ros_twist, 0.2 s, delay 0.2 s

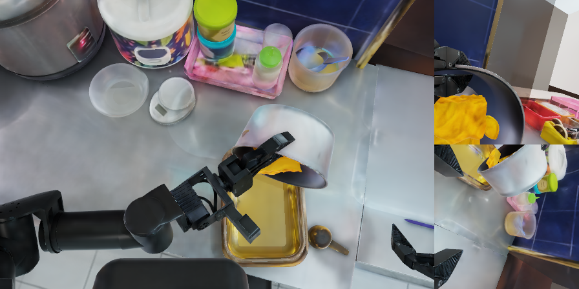R 263 -447 304, 75 29 -60, 37 -93 0, 103. L 399 -178 329, 64 -77 -1, -19 -14 -97, 8. Camera 141 -48 1115, 29 2 -96, 8 -100 0

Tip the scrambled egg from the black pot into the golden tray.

right_twist: {linear: {x: 0.000, y: 0.000, z: 0.000}, angular: {x: 0.00, y: 0.00, z: 0.00}}
right_gripper: {position: 0.103}
left_twist: {linear: {x: -0.060, y: 0.017, z: 0.000}, angular: {x: -0.10, y: -0.28, z: 0.00}}
left_gripper: {position: 0.000}
